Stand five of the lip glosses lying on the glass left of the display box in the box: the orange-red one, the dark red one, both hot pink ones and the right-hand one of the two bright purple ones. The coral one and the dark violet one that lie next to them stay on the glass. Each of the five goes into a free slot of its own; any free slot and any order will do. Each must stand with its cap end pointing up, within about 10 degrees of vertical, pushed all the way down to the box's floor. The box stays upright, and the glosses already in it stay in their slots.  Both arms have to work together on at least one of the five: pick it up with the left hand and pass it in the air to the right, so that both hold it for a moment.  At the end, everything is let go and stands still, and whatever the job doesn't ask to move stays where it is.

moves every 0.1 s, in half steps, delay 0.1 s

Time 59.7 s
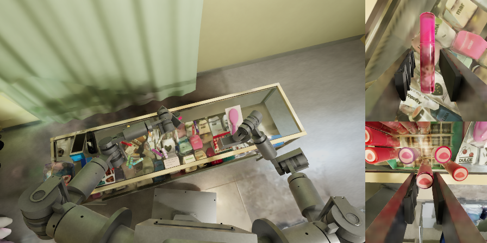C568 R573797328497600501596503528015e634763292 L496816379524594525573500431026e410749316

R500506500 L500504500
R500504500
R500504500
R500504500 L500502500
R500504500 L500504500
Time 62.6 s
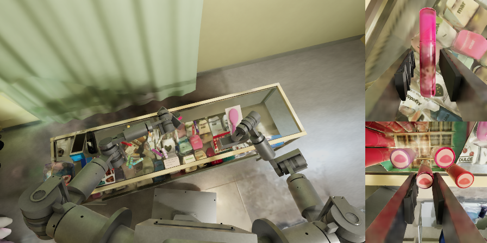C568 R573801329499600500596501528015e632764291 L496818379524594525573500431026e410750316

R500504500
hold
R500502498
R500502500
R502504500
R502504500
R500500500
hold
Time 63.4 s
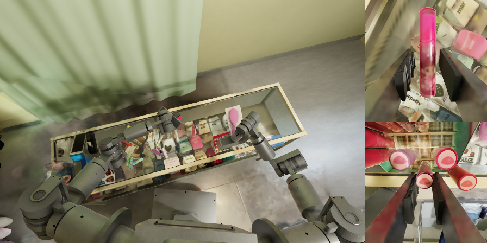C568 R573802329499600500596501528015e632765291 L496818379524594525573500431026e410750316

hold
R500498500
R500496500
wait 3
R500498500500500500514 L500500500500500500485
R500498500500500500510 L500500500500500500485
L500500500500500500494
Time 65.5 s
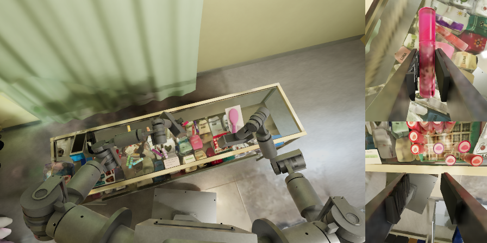C568 R565782324479598496595522525035e628762293 L507798361545585528559495420015e400756313

R467446480494504525500 L541440425510518477500
R467446480496504524500 L541440423510520477500
R467446480496504524500 L541442423513520479500
R467446480494504525500 L541442425513518479500
R467446480494504525500 L541442423511520479500
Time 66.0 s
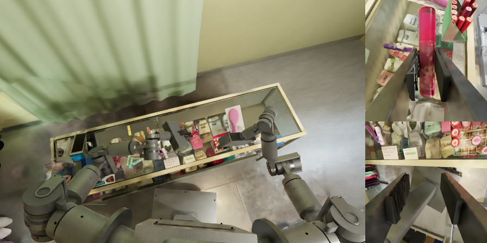C568 R556767318456589492587545519035e623763291 L519781340567569526542494409015e396762307

R469446480496502524500 L541442423511520479500
R469446480496502522500 L539440425510520477500
R466444478494504525500 L541438423510520477500
R467444480494504525500 L541442425511518479500e518520471
R467446480496504524500 L543440423511520479500e522520470
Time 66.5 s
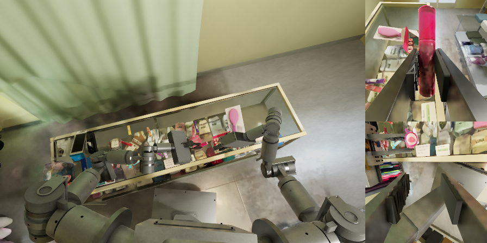C568 R546750312434575489574567513035e616763288 L531762316586548517521498402015e396766302

R481470487497502514500 L523468456505510488500
R498496496 L503494492
hold
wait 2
L506492502
L514484501
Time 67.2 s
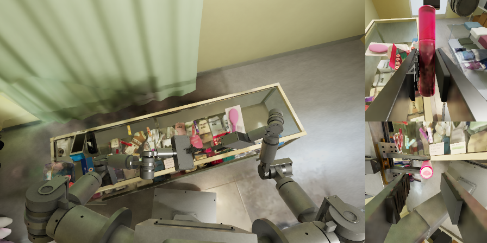C568 R544746311430570489569571511035e613764287 L535757311589543514516499401015e399768299

L514480501
L512482501
L512486503
L512488503
L512488501e522500492
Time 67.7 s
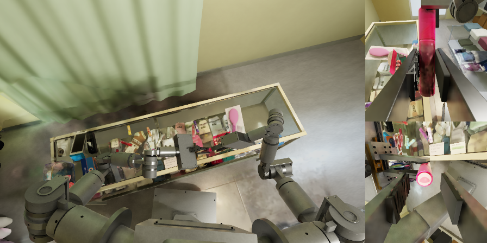C568 R544746311430570489569571511035e613764287 L538753311589543514516499401015e404766300

L508492501e519504489
R500500500500500500466 L504496500
R500500500500500500466
R500500500500500500486
R500500500500500500486
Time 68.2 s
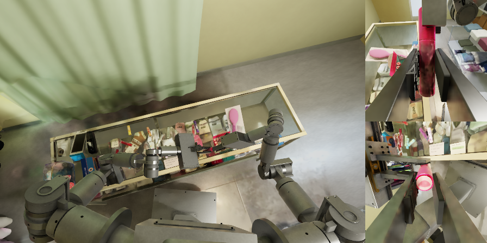C568 R544746311430570489569571511016e613764287 L539752311589543514516499401015e406767300

R500500500500500500486
L500500500500500500517
L500500500500500500517
L500500500500500500505
hold
hold
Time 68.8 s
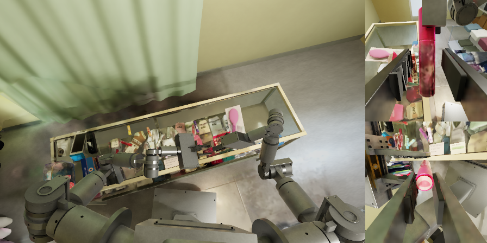C568 R544746311430570489569571511016e613763287 L539751311589543514516499401032e406766300

hold
R514484503 L480482497
R529470506 L461462493
R516480505 L478474498
R502496502 L496494500
R500500500
hold
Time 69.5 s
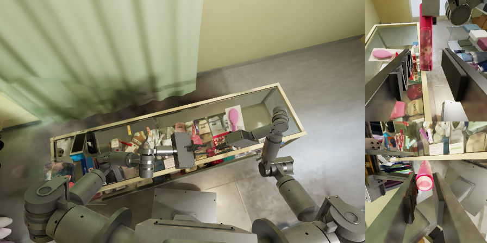C568 R547742311430570489569571511016e614762290 L535747311589543514516499401032e405766301

R500514504502500494490e502500502
R497554514505498480490e506502502
R500600526509496461490e512504501
R514636533512492447490e516504503
R537654537514490439490e520506503
R559654538514488437490e522506502
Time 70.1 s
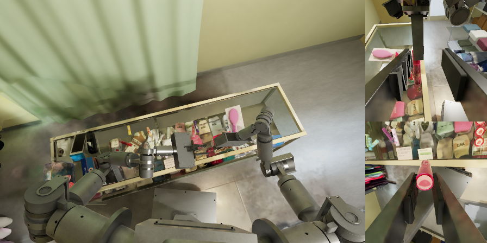C568 R551772319464593494591537521015e616762290 L535747311589543514516499401032e405766301

R571632535512488441490e520506503
R566598529511490451490e516502503
R543556517506494470490e510502501
R517520507501498490490e504500500
R502502502
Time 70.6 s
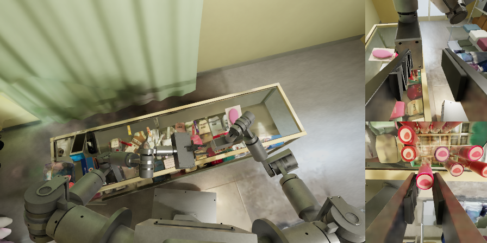C568 R564795326500600500596500529015e620764290 L535747311589543514516499401032e405766301

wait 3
R500502500
R500506500
R500508500
R500510500
R500512500
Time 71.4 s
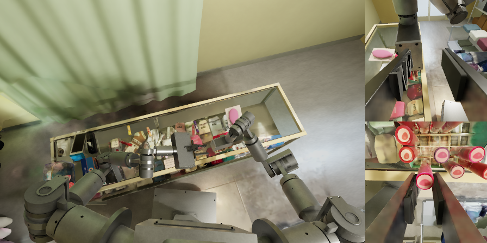C568 R564796326499600500596501529016e621764290 L535747311589543514516499401032e405766301

R500512500
R500512500
R500510500
R502506500
R502506500
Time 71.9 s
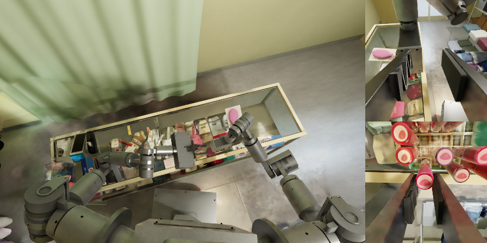C568 R564798326500600500596501529016e621765289 L535747311589543514516499401032e405766301

R500508500
R500508500
R500504500
R500504500
R500506500
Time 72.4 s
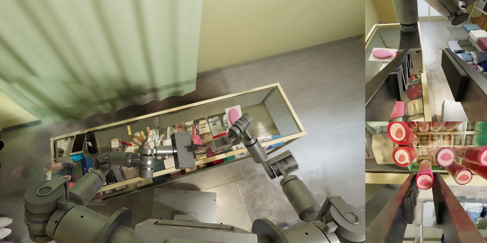C568 R564800326500600500596501529016e622766288 L535747311589543514516499401032e405766301

R500506500
R500506500
R502504500
R502502500
R500504500
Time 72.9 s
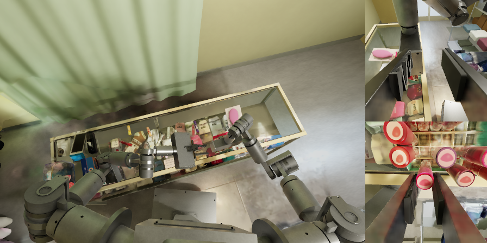C568 R564801326500600500596500529016e622766288 L535747311589543514516499401032e405766301

R500504500
R500504500
hold
R500504500
R500504500
R500500500
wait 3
R500502500500500500514
R500502500500500500510
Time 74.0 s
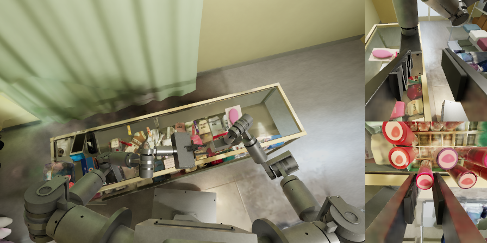C568 R564802326499600500596501529020e622766288 L535747311589543514516499401032e405766301

hold
hold
hold
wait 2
R500476500
R500452500
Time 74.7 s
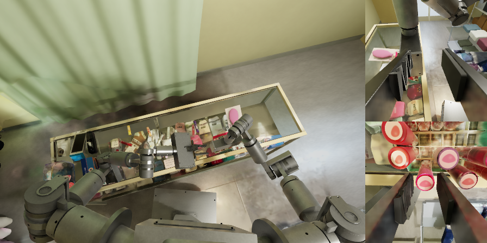C568 R564801326500600500596500529026e621766288 L535747311589543514516499401032e405766301

R498422502
R498400502
R496442504
R496488502
hold
